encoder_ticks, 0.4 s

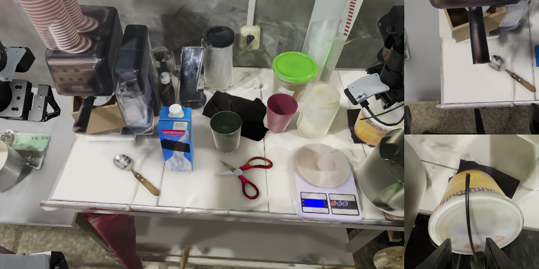R joints 1 127 134 -87 13 -108, 454 -386 186, 16 -22 -96, 94 32 8, 29. L joints 12 76 98 -83 6 12, 274 401 317, 49 -1 -87, -3 -100 0, 98. Camera -86 16 721, 61 7 -79, 7 -100 -4
2064,3497,3570,1053,2196,821,29,2182,2915,3164,1100,2119,2185,98

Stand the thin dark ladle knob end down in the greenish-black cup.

2060,3488,3531,1086,2196,822,24,2182,2915,3164,1100,2119,2185,98
